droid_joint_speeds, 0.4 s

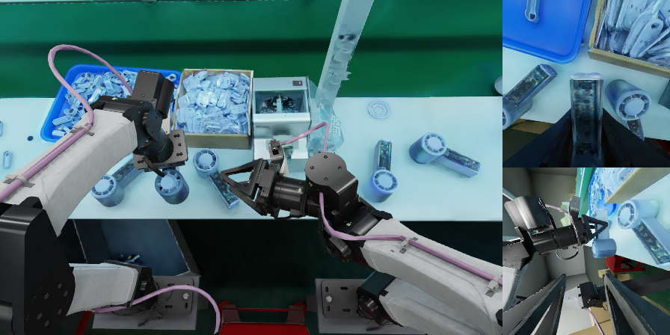R joints 40 65 17 33 -33 82, 192 47 177, 28 94 -22, -7 -21 -98, 51. L joints -9 85 54 -49 -3 -21, 277 194 87, 18 2 -98, 21 -98 2, 29. Camera -5 -1 704, 39 2 -92, 2 -100 -2

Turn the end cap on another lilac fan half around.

[0.00, 0.00, 0.00, 0.00, 0.00, 0.00, 0.44, 0.20, -0.16, -0.02, -0.12, 0.44, 1.59, 1.00]
